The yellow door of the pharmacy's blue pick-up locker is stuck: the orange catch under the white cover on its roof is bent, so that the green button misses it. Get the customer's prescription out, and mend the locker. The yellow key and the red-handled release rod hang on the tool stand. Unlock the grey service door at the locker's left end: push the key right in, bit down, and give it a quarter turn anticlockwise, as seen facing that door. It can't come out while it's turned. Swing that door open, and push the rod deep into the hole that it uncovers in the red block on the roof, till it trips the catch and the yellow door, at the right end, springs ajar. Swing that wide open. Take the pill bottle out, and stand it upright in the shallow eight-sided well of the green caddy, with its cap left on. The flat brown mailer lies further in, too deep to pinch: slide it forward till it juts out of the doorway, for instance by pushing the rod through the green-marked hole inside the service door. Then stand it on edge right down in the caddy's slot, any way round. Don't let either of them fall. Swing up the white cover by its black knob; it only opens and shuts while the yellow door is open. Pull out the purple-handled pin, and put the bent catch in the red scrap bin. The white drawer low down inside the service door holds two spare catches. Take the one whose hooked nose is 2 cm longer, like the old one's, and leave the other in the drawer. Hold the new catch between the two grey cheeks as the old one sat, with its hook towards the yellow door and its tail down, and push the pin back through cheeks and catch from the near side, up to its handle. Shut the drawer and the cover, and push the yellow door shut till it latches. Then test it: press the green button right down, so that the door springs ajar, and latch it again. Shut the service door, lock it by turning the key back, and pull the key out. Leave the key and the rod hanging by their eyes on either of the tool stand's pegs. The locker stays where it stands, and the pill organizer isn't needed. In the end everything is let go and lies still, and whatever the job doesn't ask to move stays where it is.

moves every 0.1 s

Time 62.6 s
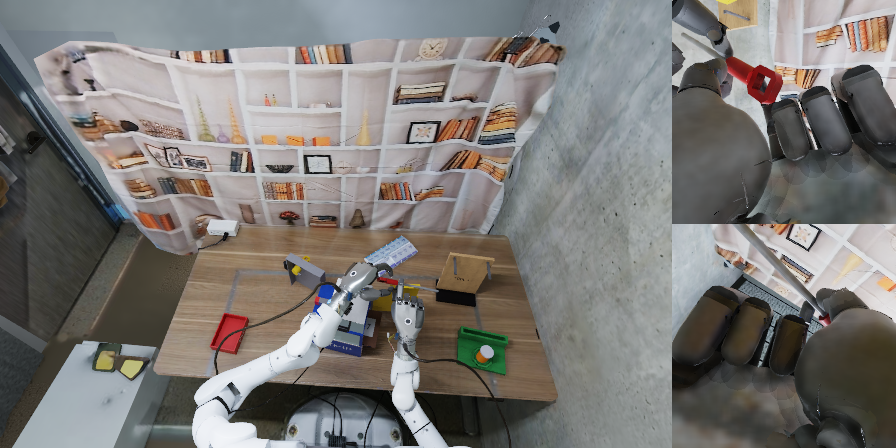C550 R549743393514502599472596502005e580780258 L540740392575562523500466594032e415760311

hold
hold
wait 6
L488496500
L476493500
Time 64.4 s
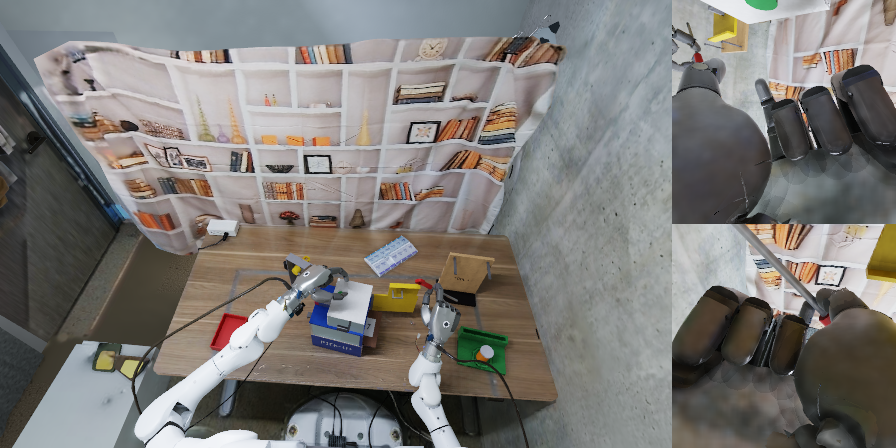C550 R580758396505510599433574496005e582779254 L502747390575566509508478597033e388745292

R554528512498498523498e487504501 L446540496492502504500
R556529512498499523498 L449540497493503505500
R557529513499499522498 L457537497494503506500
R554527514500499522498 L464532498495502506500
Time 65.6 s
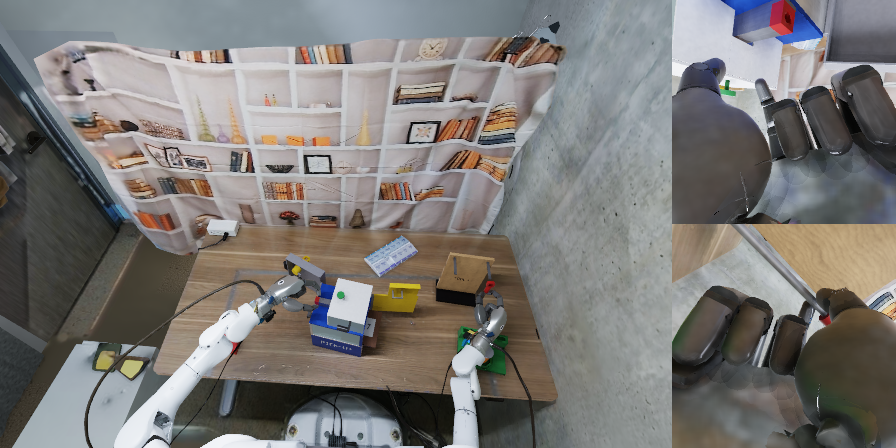C550 R635788408490509599401501490005e581779269 L481764389569572498515488598033e383740284

hold
hold
hold
R500500504
R501500507501500500498
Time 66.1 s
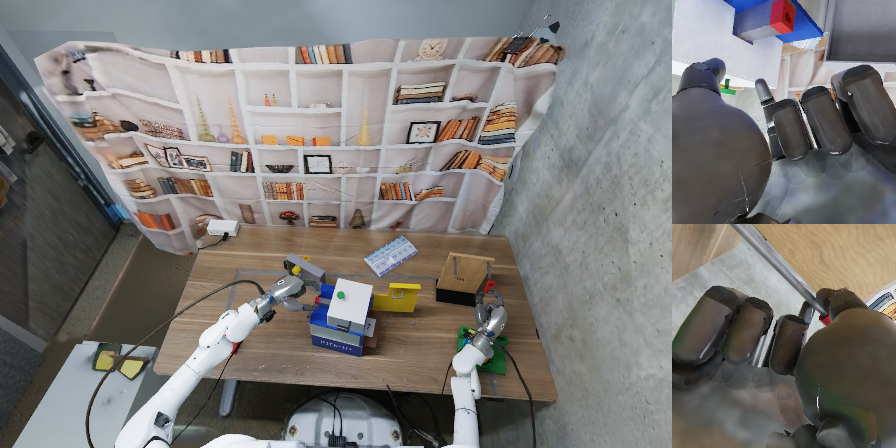C550 R635788409490509599400501490005e581779270 L481764389569572498515488598033e384741283

R500499508
R500500509502500501498
R500499508
R500500507
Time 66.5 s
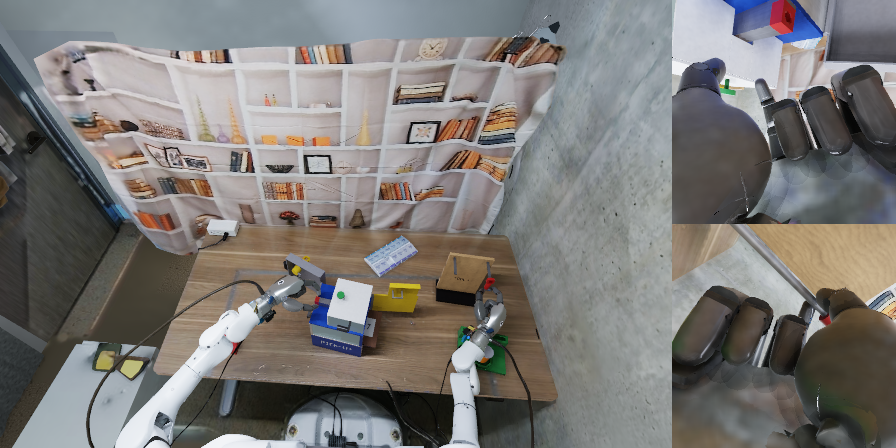C550 R636788412490507599400500490005e581778274 L481764389569572498515488598033e384741283

R500500506
R500500506
R500499506
R500499506
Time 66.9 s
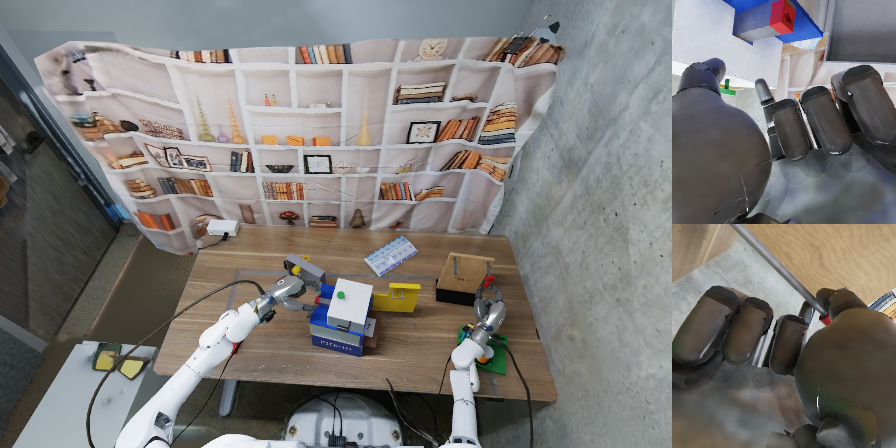C550 R636788414490507599400500490005e581778276 L481764389569572498515488598033e384741283

R500499504
R499499502
hold
hold
R500500505
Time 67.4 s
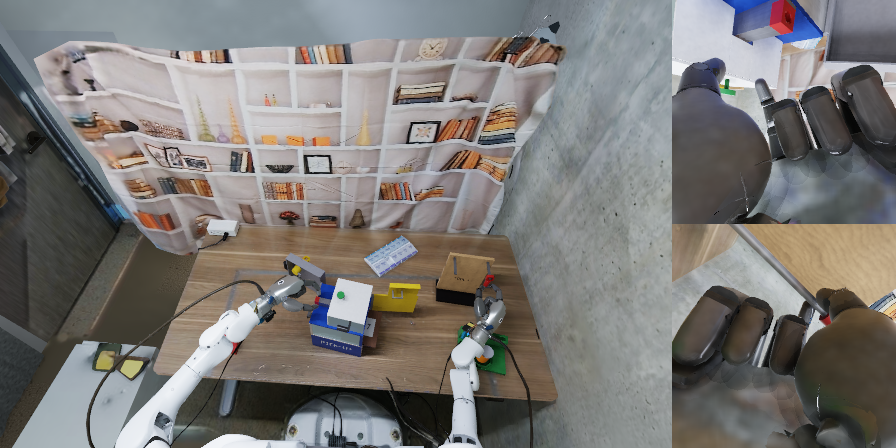C550 R636788415490507599400500490005e582778278 L481764389569572498515488598033e384741283

R501500509499501500498
R501502507
R499505504
R499506501500500501530
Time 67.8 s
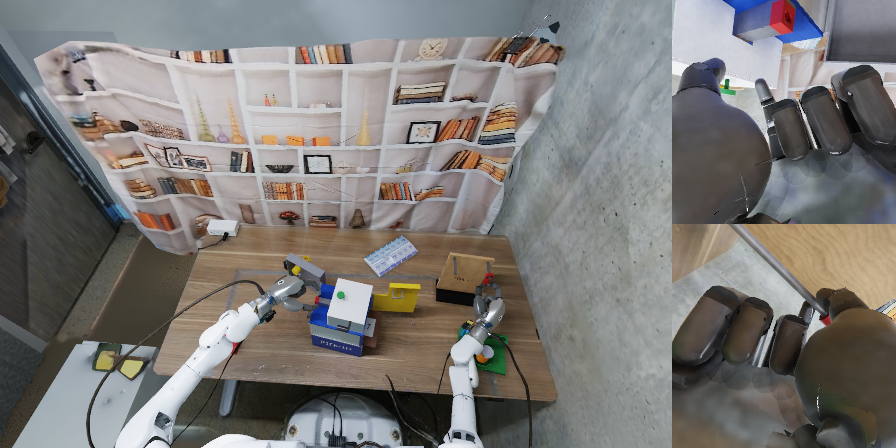C550 R637789417491508599400500491005e582777280 L481764389569572498515488598033e384741283

R499503501500500501530
R499500500500500500517
hold
hold
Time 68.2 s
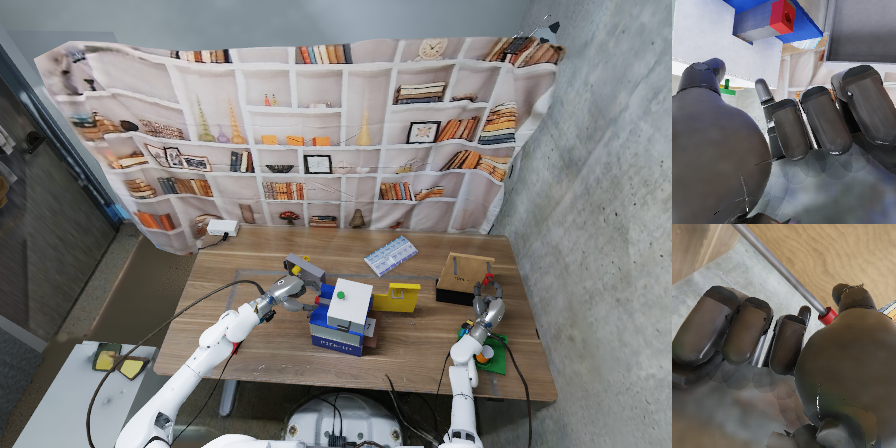C550 R637789417491508599400500491029e581777279 L481764389569572498515488598033e384741283

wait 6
R502499484
R504498467
R496501460496497505500
R486504462492494510500
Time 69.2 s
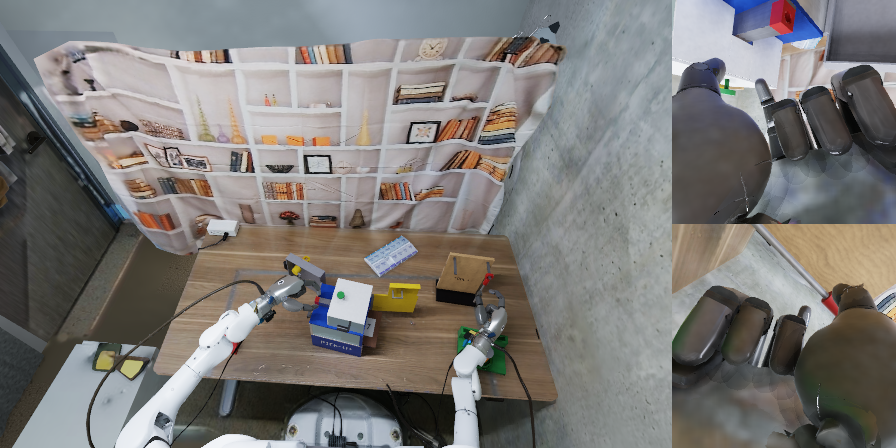C550 R635790406487511599401494488029e581779266 L481764389569572498515488598033e384741283

R466503466487489516500
R453505469483485520500
R444503472482483520500
R444502474483483519500
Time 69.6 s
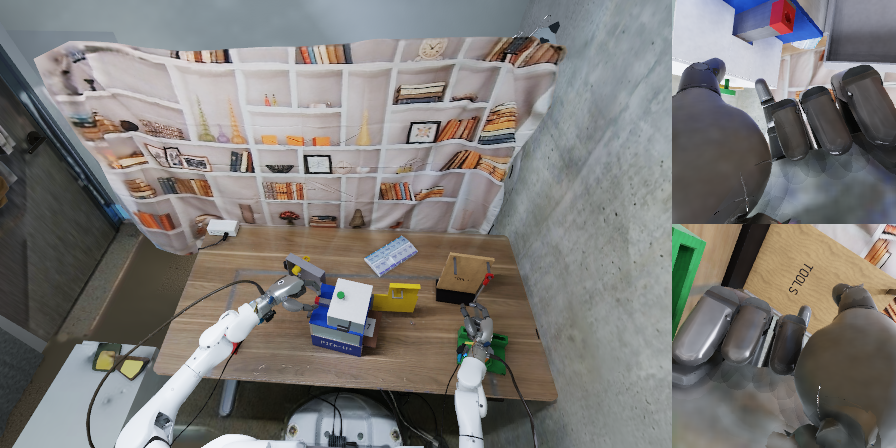C550 R617794397465525591410465475029e580778247 L481764389569572498515488598033e384741283

R444502476484483518500
R445502478484483517500
R446503480484483516500
R446503482485483516500
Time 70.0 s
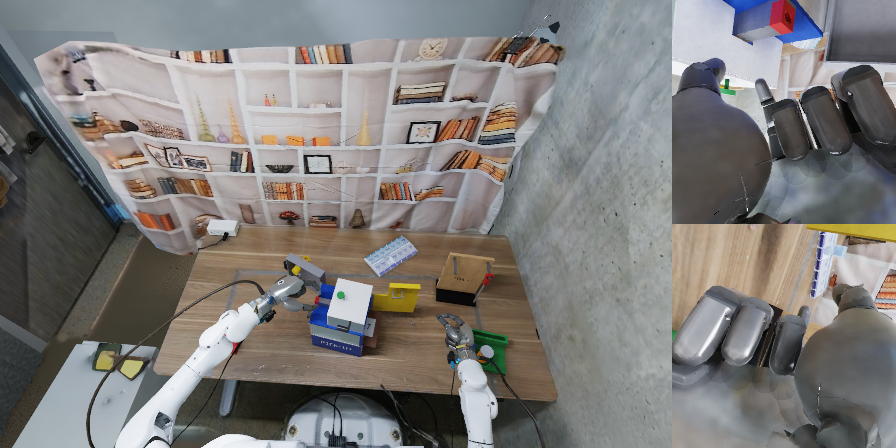C550 R590798388433530568435432467029e585776244 L481764389569572498515488598033e384741283

R446504484485483515500e519496517
R447505485485483515500e520496524
R447506485483483514500
R447509485481483513500
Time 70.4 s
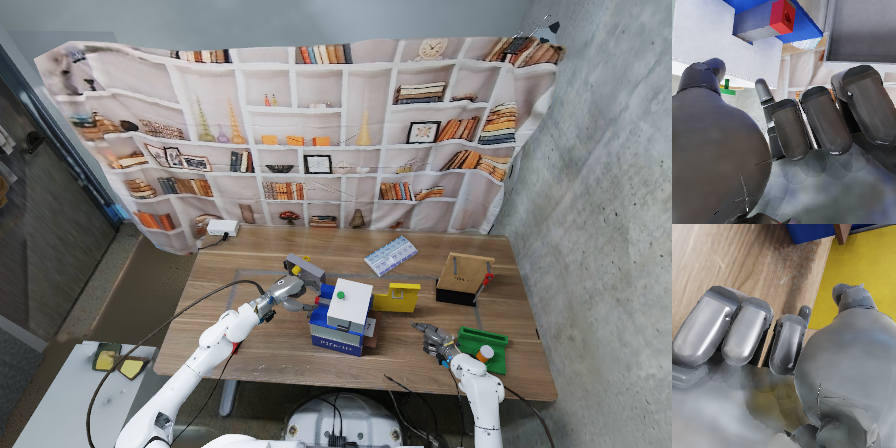C550 R569802381415526546458414471029e590775251 L481764389569572498515488598033e384741283

R445508487480483513500
R444508488478484513500e534479553
R453509491478487509505
R460513491477489507505e534467554
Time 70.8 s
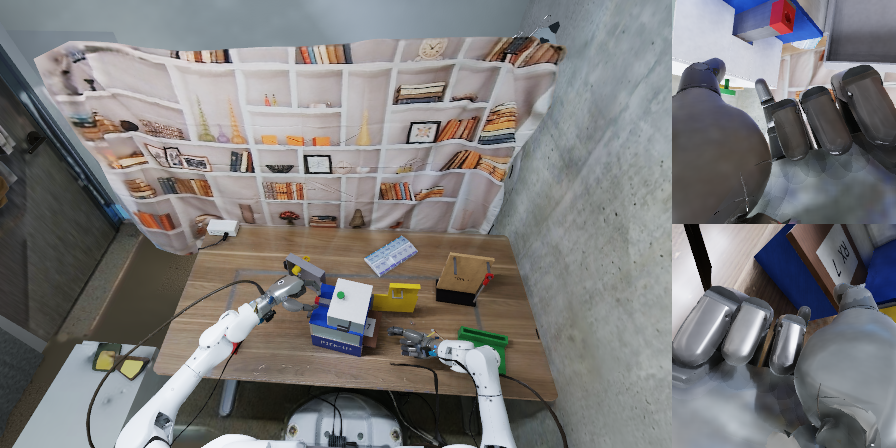C550 R544804376403516517483402493032e601769270 L481764389569572498515488598033e384741283

R477510495485494503500e520478536
R497508501494498499500
R502503501
hold
